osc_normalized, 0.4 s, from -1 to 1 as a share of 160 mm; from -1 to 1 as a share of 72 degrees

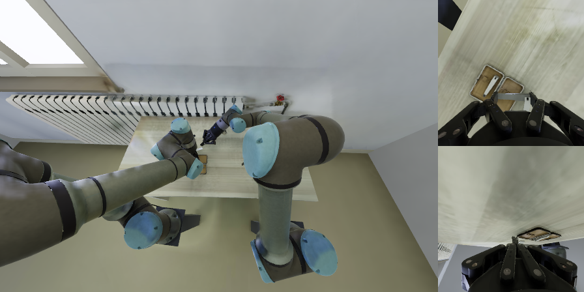R 471 184 50, -47 67 -57, -82 -57 0, 0. L 387 220 44, 0 0 -100, 82 57 0, 77. Camera 79 9 770, 47 8 -88, 9 -99 -4

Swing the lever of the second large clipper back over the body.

[-0.220, -0.037, 0.008, -0.001, 0.003, -0.009, 1.00, 0.000, 0.000, 0.000, 0.000, 0.000, 0.000, -0.50]
